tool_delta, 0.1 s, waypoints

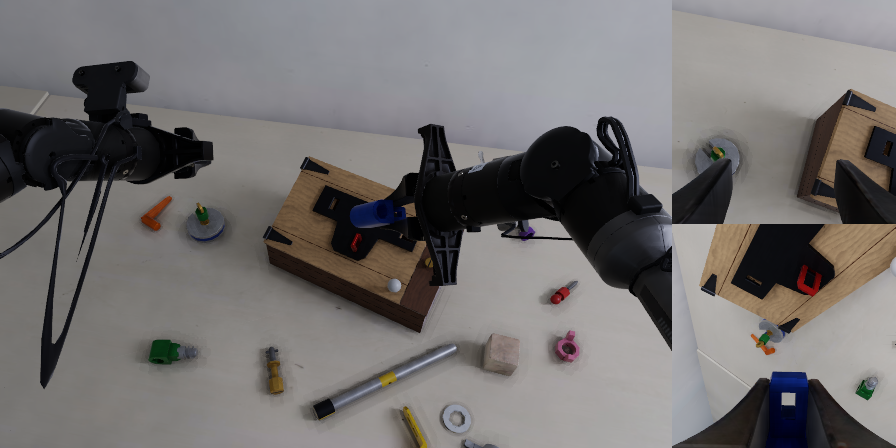R 67 464 360, -55 74 40, 5 51 -86, 18. L -191 458 447, 31 70 64, 95 -25 -19, 57. Camera 697, 0 80 60, 100 0 0

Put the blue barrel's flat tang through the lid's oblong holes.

R435520497504477546482 L469577460476476495499
